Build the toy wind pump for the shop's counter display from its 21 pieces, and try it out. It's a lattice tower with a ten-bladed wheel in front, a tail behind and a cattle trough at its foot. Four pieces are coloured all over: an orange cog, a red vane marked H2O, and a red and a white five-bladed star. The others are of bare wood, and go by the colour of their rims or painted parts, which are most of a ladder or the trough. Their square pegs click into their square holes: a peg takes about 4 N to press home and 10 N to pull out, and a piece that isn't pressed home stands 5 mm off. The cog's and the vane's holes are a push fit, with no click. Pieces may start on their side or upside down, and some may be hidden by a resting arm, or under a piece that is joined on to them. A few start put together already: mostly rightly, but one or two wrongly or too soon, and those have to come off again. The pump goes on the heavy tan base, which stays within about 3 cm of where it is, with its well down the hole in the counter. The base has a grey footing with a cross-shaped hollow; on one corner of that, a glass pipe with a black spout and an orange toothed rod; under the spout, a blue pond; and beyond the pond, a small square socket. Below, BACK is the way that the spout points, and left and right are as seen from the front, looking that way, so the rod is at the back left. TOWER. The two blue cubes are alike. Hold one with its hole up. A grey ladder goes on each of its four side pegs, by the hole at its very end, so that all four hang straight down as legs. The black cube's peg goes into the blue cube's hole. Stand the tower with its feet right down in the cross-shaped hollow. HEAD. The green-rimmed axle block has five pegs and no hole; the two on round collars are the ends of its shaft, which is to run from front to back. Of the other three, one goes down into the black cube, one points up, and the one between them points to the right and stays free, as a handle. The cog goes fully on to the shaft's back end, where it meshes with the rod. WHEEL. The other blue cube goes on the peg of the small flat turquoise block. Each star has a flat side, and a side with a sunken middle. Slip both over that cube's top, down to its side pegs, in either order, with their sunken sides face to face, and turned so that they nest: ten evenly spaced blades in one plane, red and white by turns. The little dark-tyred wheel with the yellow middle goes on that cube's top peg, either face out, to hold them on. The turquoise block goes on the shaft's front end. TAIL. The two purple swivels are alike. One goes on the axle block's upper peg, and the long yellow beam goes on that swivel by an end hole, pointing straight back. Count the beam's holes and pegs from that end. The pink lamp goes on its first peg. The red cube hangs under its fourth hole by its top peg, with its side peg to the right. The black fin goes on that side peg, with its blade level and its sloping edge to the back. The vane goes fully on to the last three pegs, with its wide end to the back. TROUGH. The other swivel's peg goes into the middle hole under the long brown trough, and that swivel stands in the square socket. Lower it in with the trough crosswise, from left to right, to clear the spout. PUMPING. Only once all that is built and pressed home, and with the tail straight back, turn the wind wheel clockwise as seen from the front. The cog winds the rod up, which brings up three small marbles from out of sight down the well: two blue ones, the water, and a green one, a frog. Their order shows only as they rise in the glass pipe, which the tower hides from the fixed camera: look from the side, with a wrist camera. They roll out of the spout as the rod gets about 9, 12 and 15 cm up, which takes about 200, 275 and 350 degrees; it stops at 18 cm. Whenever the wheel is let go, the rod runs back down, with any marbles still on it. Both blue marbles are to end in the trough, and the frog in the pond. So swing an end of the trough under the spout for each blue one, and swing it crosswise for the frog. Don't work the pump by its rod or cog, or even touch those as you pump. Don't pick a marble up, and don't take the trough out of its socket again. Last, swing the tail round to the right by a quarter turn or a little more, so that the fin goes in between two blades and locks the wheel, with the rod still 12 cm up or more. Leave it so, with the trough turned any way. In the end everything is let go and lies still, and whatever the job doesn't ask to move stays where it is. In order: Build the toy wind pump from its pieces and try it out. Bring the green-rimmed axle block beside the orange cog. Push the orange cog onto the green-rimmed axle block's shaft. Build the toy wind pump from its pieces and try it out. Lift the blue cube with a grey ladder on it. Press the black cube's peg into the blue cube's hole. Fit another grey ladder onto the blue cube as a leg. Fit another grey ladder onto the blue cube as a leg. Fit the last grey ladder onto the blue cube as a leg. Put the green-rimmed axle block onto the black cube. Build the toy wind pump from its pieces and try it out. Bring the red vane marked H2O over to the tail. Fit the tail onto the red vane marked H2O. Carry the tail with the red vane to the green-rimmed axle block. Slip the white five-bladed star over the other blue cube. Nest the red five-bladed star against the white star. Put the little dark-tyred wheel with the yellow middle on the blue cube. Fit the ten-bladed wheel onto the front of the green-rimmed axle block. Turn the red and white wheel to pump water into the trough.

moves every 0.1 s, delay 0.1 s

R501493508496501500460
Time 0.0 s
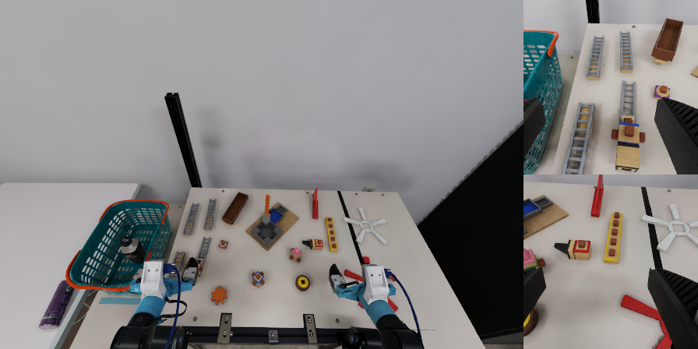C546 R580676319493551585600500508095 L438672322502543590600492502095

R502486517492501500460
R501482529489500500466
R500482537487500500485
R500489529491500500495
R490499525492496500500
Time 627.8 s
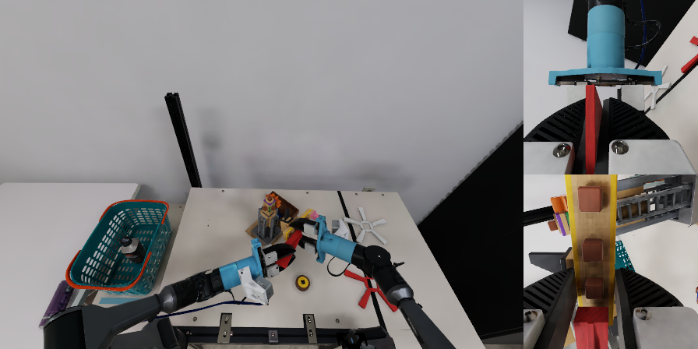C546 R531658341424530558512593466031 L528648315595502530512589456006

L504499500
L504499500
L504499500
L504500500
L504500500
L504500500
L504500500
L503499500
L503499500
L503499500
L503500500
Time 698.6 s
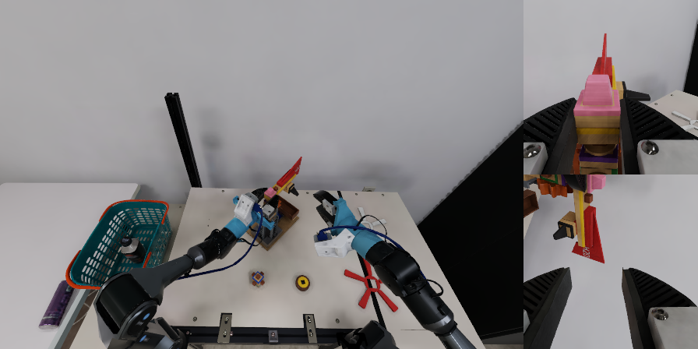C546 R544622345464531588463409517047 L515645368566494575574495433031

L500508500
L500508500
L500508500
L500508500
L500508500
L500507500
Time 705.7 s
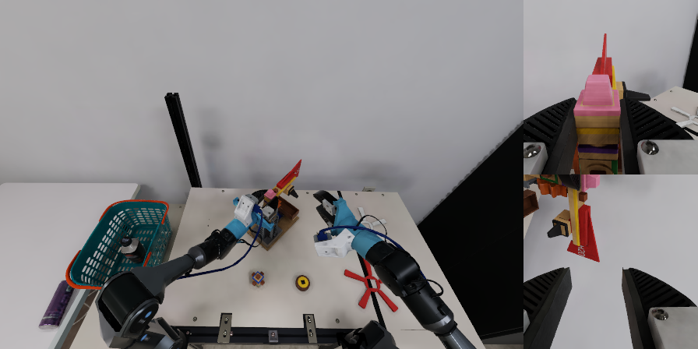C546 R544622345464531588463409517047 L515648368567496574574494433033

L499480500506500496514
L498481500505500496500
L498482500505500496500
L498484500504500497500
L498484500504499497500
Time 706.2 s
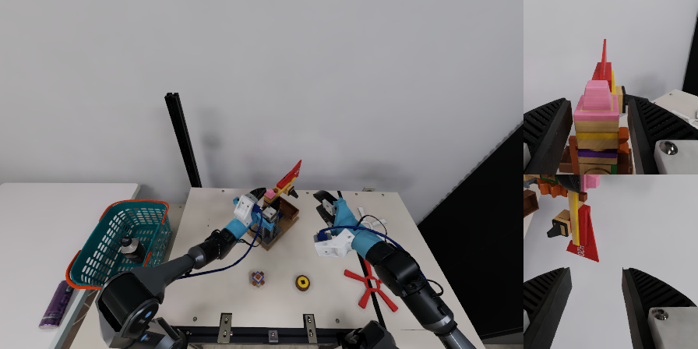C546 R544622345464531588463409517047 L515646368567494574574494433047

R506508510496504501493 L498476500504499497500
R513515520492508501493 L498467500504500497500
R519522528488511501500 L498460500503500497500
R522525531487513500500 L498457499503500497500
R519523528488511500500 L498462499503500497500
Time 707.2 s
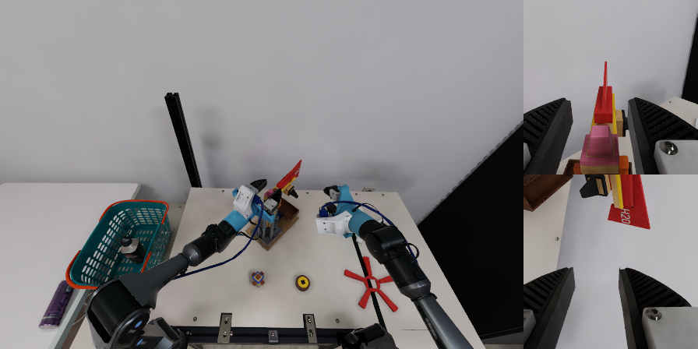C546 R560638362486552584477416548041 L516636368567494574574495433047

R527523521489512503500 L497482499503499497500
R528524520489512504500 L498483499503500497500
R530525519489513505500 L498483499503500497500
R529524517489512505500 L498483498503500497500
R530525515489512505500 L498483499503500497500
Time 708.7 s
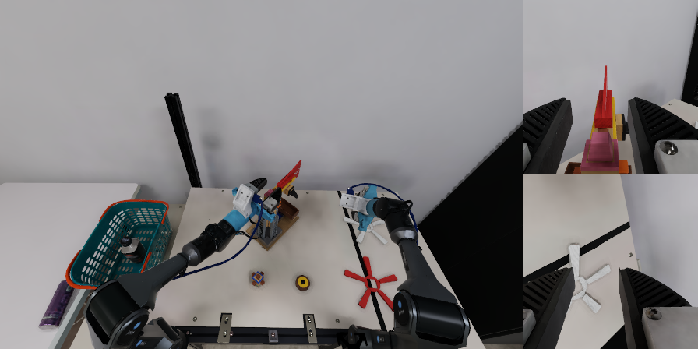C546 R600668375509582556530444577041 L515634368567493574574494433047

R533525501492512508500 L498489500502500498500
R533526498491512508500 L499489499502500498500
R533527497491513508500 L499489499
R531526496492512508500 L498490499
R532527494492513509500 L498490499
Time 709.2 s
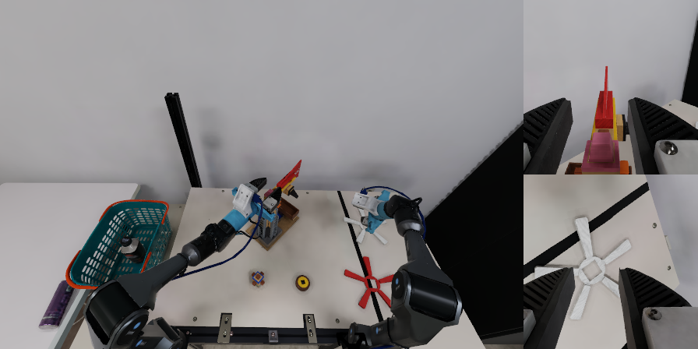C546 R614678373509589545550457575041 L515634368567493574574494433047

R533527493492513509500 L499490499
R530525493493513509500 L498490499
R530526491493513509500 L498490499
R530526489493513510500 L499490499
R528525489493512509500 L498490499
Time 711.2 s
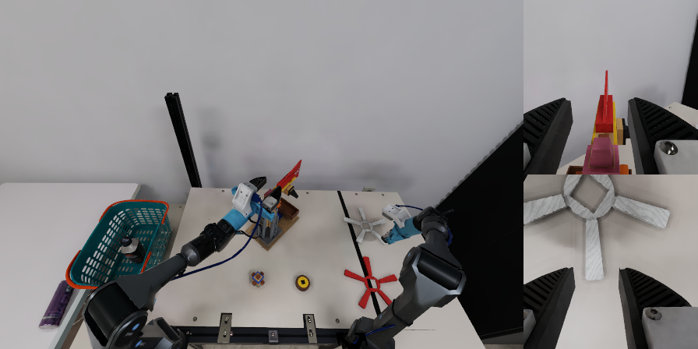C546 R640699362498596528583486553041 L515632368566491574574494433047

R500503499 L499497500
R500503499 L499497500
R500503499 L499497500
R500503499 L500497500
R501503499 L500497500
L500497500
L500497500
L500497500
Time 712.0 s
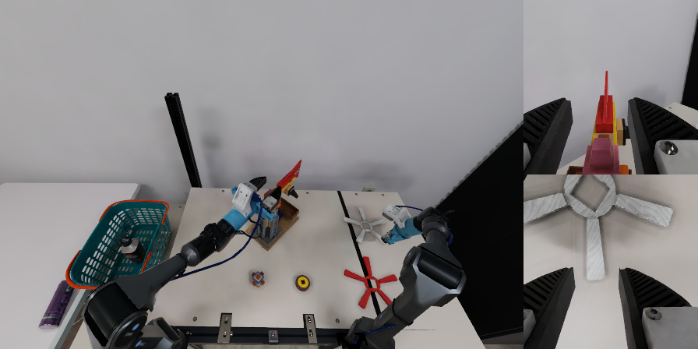C546 R640700362497596527584488553041 L515632368566491574574494433047

L499498500
L500498500
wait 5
R499507501
R498515502
R498520504
R497521504
R497518504
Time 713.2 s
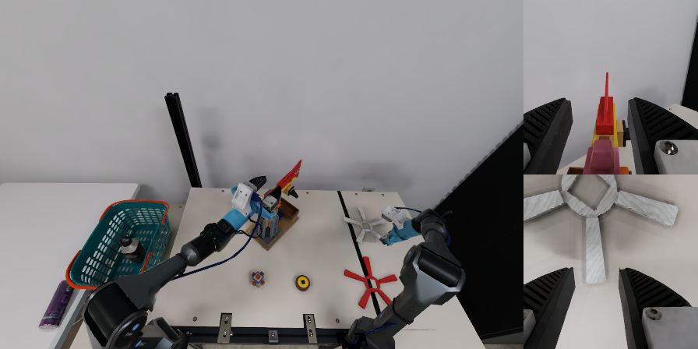C546 R640705362497596527584488552041 L515632368566491574574494433047

R497513503
R497511504
R498510504
R497511504
R497511504
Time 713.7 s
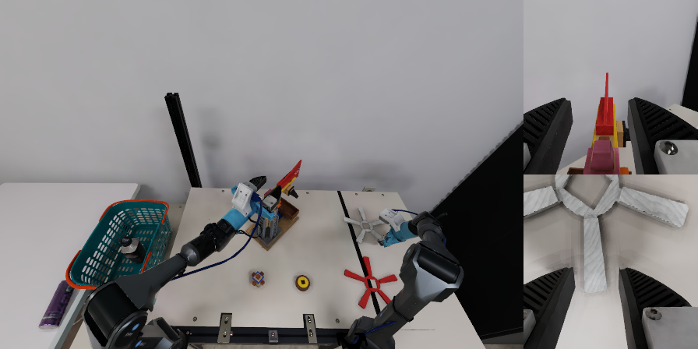C546 R640709363497596527584488552041 L515632368566491574574494433047

R497510503
R497508503
R497505502
R497504501
R497503501
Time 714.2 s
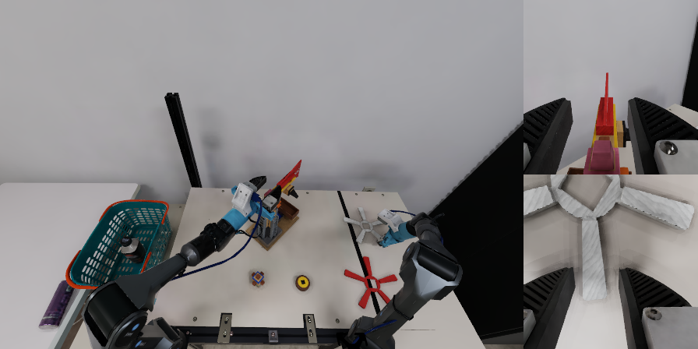C546 R640711364497596527584488552041 L515632368566491574574494433047

R497503501
R497503501
R497502501
R497503501
R498502501
R498502500
R498502500
R498502500
R498502500
R498502500
R498502500
R498502500
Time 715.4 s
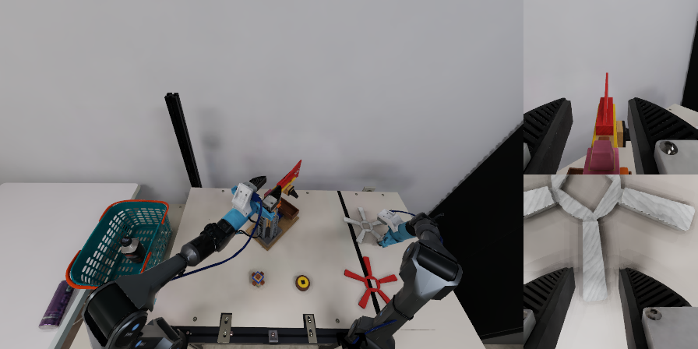C546 R640711364497596527584488553041 L515632368566491574574494433047

R498502500
R498502500
R498502500500499500460
R498502500500500500460
R500501500500500500474
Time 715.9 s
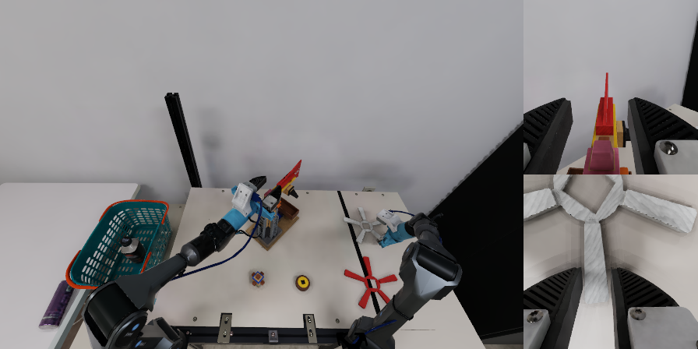C546 R639711364497596527584487553022 L515632368566491574574494433047

R501501500500500500479
R501500500500500500479
R501500500500500500479
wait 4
R501492500
R500483500
R497472499500499500490
R496461499500497498490
R486456498500491494490
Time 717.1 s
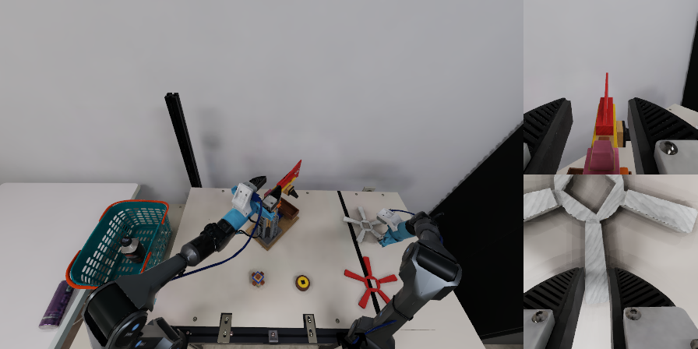C546 R638707364496596526583489555022 L515631368566491574574494433047

R476456496500485491490
R467458494500481490490
R463462490500479489490
R461464486500478488490
R460465484500478488490
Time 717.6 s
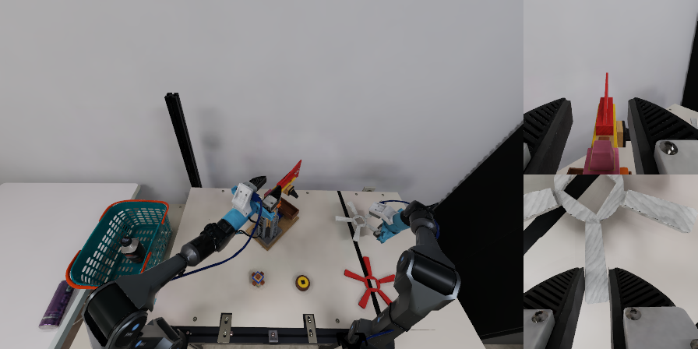C546 R624693363501597526565480573022 L515631368566491574574494433047

R459464483501478488490
R459464481502478488490
R461467481503480489490
R464471481504482490490
R470475483504485492490
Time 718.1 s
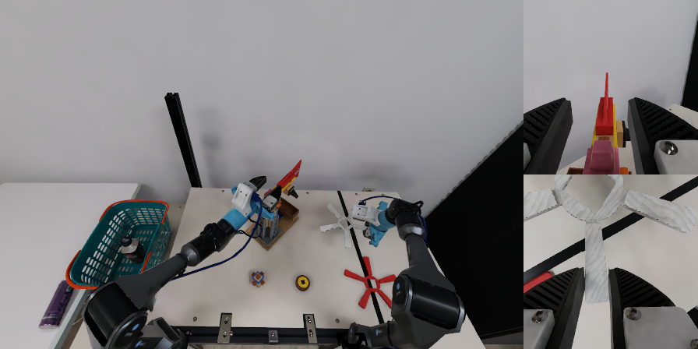C546 R605680358506595530535470588022 L515631368566491574574494433047

R470477482504487493490
R469477481505487494490
R467477480505487494490
R479483485504492496490
R479485485504492497490
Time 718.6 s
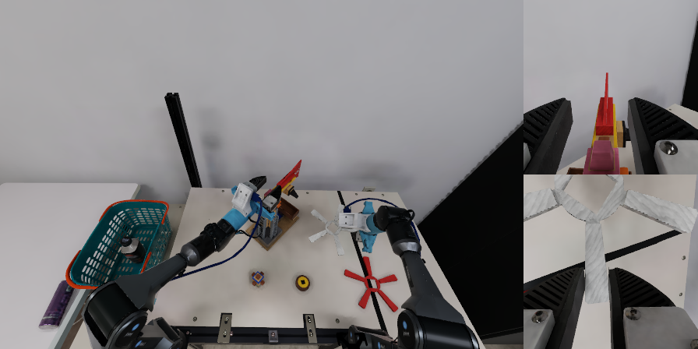C546 R590673353506593537514463592022 L515631368566491574574494433047

R475485483505492498490
R468483480506490498490
R477486485505494499490
R476488485504495501490
R472490483504494503490
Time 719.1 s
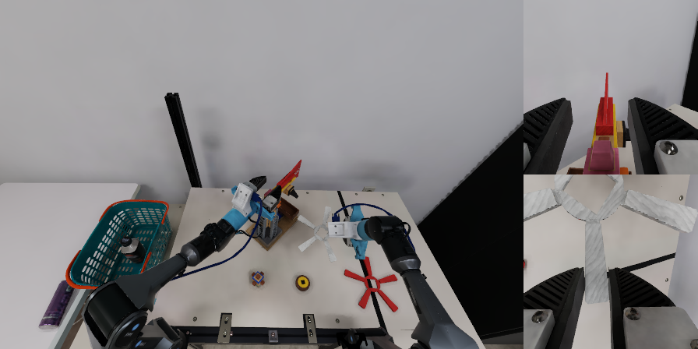C546 R578669347502591542502458591022 L515631368566491574574494433047

R466490480505493504490
R476491485504495503490
R475494486503497505490
R472495486502497506490
R465497484502496508490
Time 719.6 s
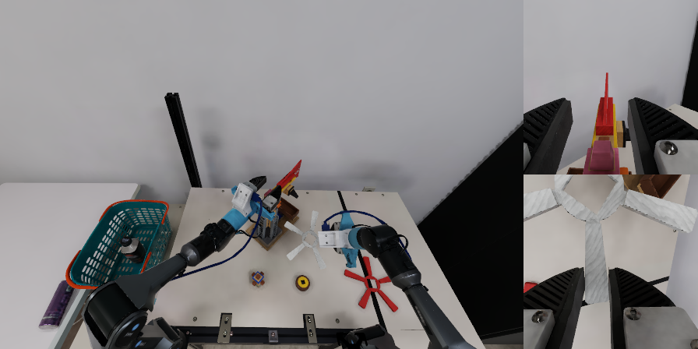C546 R564669341492589544495456589022 L515631368566491574574494433047

R475495489502498506490
R474498490500500507490
R470500488499500508490
R464503486497500510490
R474502490498501508490
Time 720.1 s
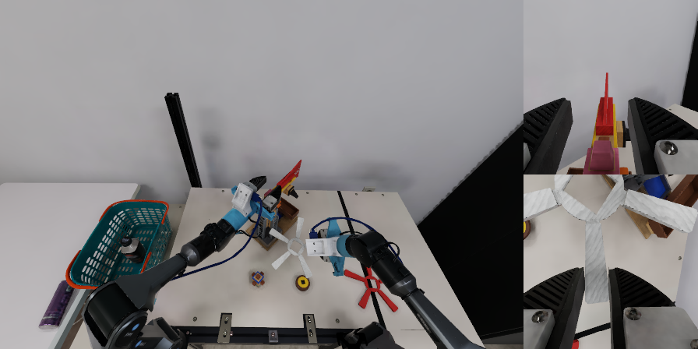C546 R551671335482590541494458590022 L515631368566491574574494433047

R474505490496502507490
R470510489494502507490
R465515486492503507490
R474511490494503506490
R475513489492504505490
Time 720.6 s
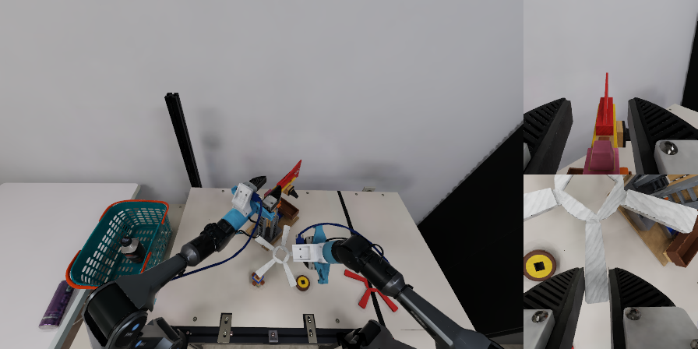C546 R539676329475591533497465594022 L515631368566491574574494433047

R474516488491504504490
R470520485489505504490
R477515489492505503490
R481514490493505502490
R484513491494505501490
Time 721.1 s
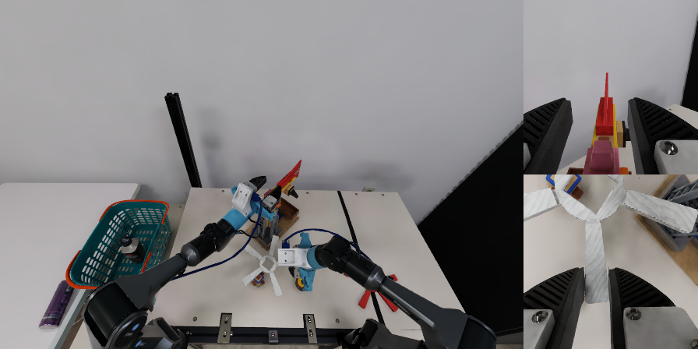C546 R530684325473594522502478597022 L515631368566491574574494433047

R485513491494504501490
R488511493495504501490
R489508495496504501490
R491506496497503501490
R492505497497503501490
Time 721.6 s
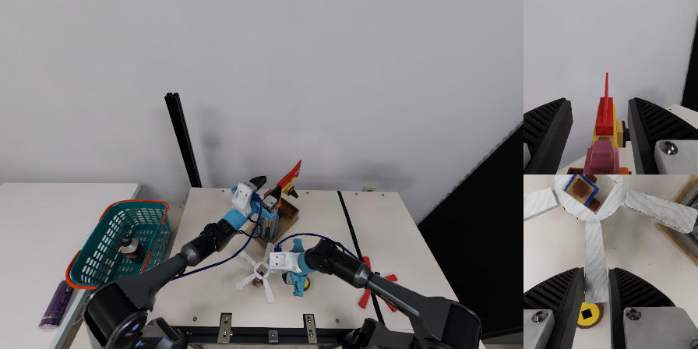C546 R525690321475595515505485599022 L515631368566491574574494433047

R494502499
R495502499
R494502498499502501490
R494504498498503500490
R495503499498503500490
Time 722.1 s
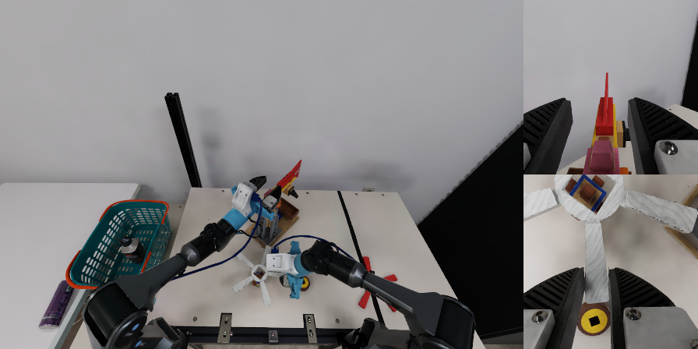C546 R523692320475596513507489599022 L515631368566491574574494433047

R496500500
R497497501
R497497502
R497496502
R497496502
R497496502
R497496502
R497496503
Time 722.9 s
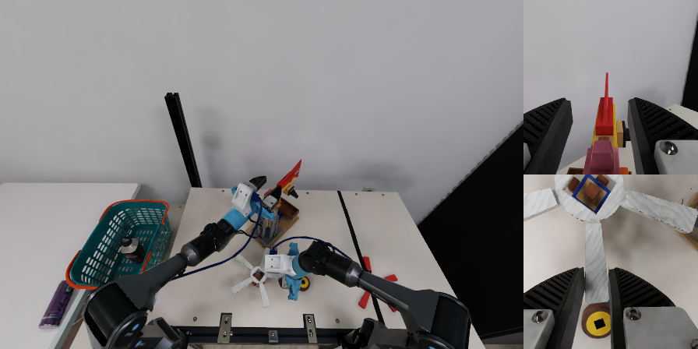C546 R523693319476596511508490599022 L515631368566491574574494433047

R498497503
R498497503
R498497503
R498497503
R498497503
R498497503
R498497503
R498497502
R499498501
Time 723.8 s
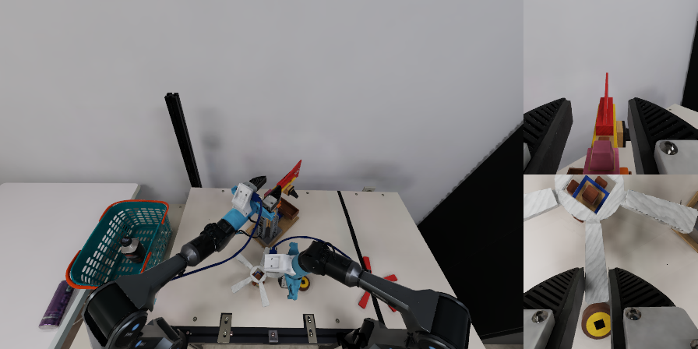C546 R522692319475596512508490599022 L515631368566491574574494433047

hold
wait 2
R500505501501500501490
R501510500
R502513499
R503514497500500500490
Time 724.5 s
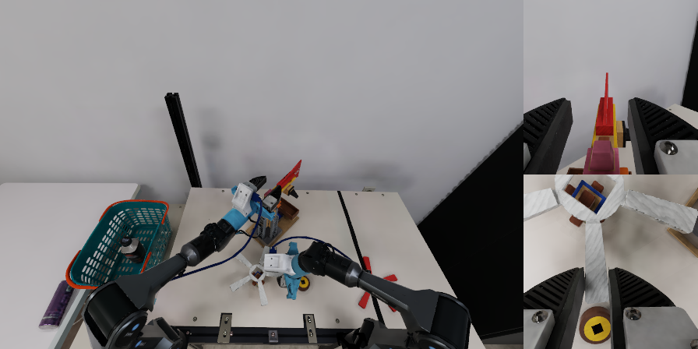C546 R522694320474596514509488599022 L515631368566491574574494433047

R502513497
R502512497
R502512497
R503510497
R503509497
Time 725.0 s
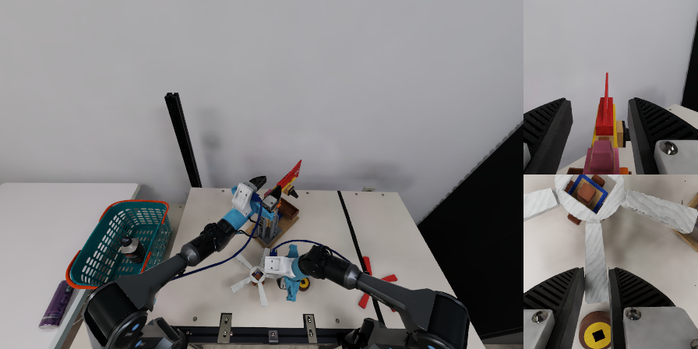C546 R522697320473595514510488599022 L515631368566491574574494433047

R502508497
R502507498
R502506497
R503505497
R503504497
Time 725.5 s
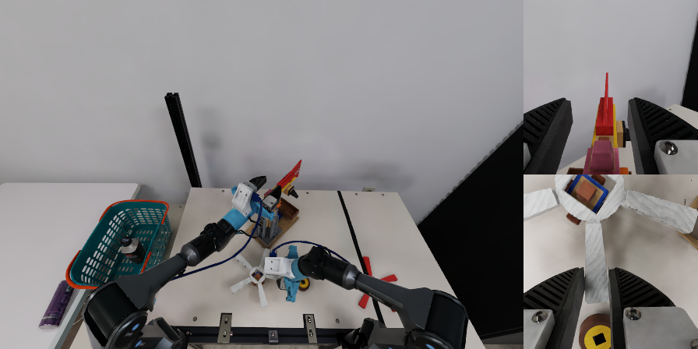C546 R522698320473595514510488599022 L515631368566491574574494433047

R503504497
R503504497
R503504497
R503504497
R502503498
R501502499
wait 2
R501502499500499500490
R501502499
R501503500
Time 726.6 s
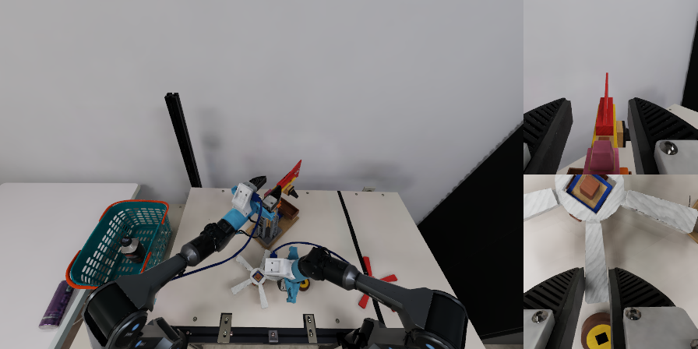C546 R523699319474596513509489599022 L515631368566491574574494433047

R500503500
R499503500
R500503500
R500503500
R500504500
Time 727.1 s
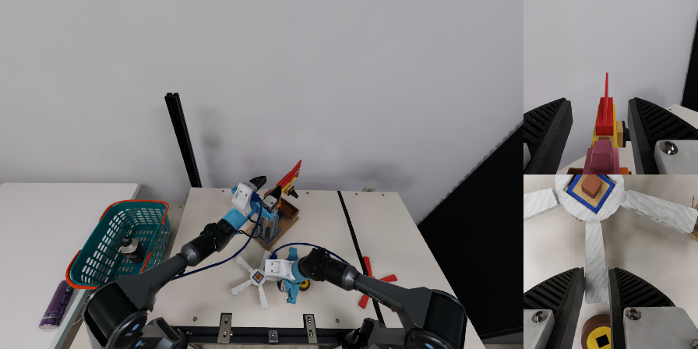C546 R523700319473595513509489599022 L515631368566491574574494433047

R500504500
R500504500
R500503500
R500503500
R500504500
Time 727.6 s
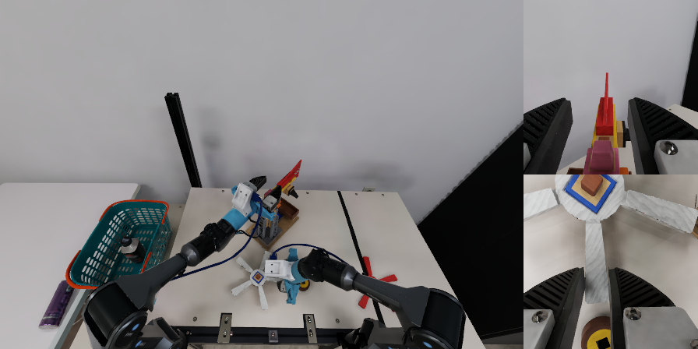C546 R523702319473595513509489599022 L515631368566491574574494433047

R500504500
R500503500
hold
hold
hold
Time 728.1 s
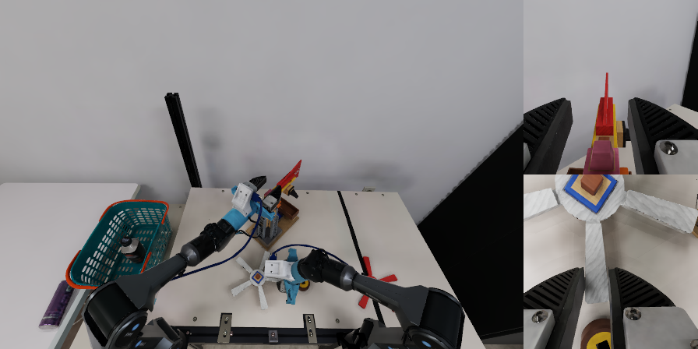C546 R522702319473595514509488599022 L515631368566491574574494433047

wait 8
R501501500500500500517
R501501500500500500517
R501500499500500500513
R499497501
R498496502
R498496502
